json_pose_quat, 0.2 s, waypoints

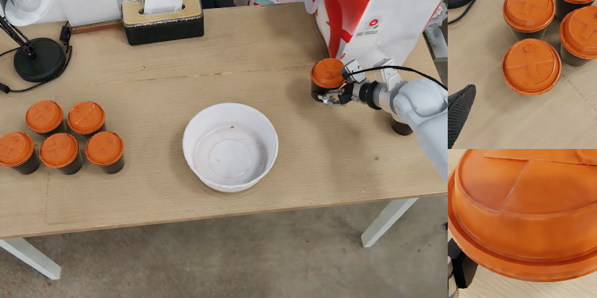R 792 -300 69, 66 39 -65, 51 -86 0, 70. L 660 529 181, 51 -39 -77, -61 -79 0, 97. Camera 175 54 1004, 44 -6 -89, -13 -99 0
{"right": {"position": [0.792, -0.300, 0.069], "rotation": [0.111, -0.875, -0.238, -0.406], "gripper": 0.070}, "left": {"position": [0.660, 0.529, 0.181], "rotation": [0.112, 0.890, -0.300, 0.323], "gripper": 0.097}}

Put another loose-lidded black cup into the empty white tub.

{"right": {"position": [0.792, -0.301, 0.076], "rotation": [0.113, -0.874, -0.237, -0.408], "gripper": 0.066}, "left": {"position": [0.659, 0.530, 0.185], "rotation": [0.111, 0.890, -0.299, 0.325], "gripper": 0.098}}
